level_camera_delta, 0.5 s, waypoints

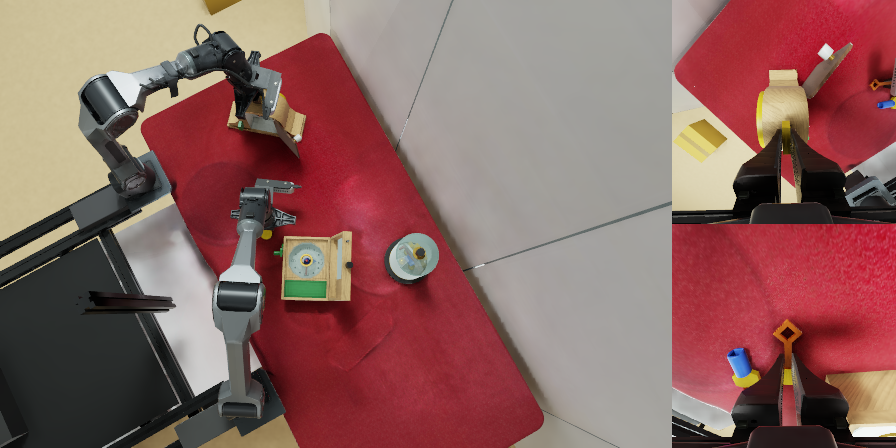R -185 1382 225, -1 100 -7, 99 0 -11, 8. L -194 1226 514, 17 99 -3, -20 1 -98, 9. Camera 1397, 0 99 16, 100 0 0

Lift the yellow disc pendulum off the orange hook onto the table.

R500501499501500500516 L499500497500501501491
